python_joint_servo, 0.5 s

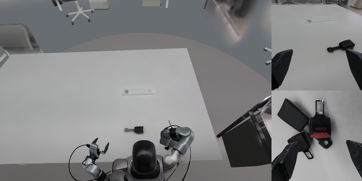R joints -94 -59 108 -30 -50 -65 60, 174 -201 83, 12 -38 -92, -87 40 -28, 74. L joints 16 19 74 -38 -20 47 -84, 166 281 187, 89 -38 -24, -38 -92 6, 82. Camera -91 28 1240, 53 2 -85, -1 -100 -3
right.servo_j([-1.633, -1.024, 1.889, -0.529, -0.868, -1.132, 1.040])
right.gripper.move(0.074)
left.servo_j([0.284, 0.334, 1.290, -0.663, -0.357, 0.817, -1.470])
left.gripper.move(0.082)

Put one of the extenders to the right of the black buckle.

right.servo_j([-1.525, -0.906, 1.923, -0.356, -0.965, -1.130, 1.007])
right.gripper.move(0.075)
